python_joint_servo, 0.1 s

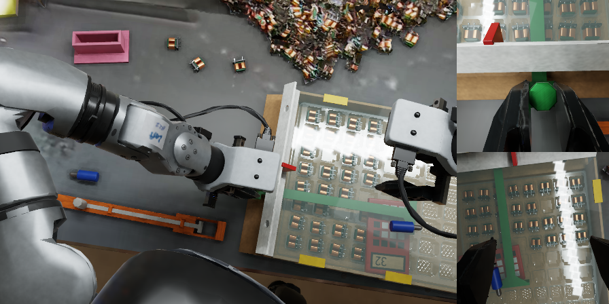R joints -86 -57 75 20 36 12 74, 312 -99 142, -11 48 -87, 98 21 -1, 79. L joints -91 68 -113 -31 -73 17 4, 214 34 53, 18 -60 -78, -96 -28 0, 18. Camera 100 17 724, 20 11 -97, 47 -88 0
right.servo_j([-1.502, -1.002, 1.301, 0.341, 0.629, 0.201, 1.300])
right.gripper.move(0.079)
left.servo_j([-1.589, 1.183, -1.976, -0.533, -1.272, 0.297, 0.077])
left.gripper.move(0.018)

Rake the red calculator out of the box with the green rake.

right.gripper.move(0.080)
left.servo_j([-1.584, 1.183, -1.973, -0.558, -1.288, 0.300, 0.118])
left.gripper.move(0.000)
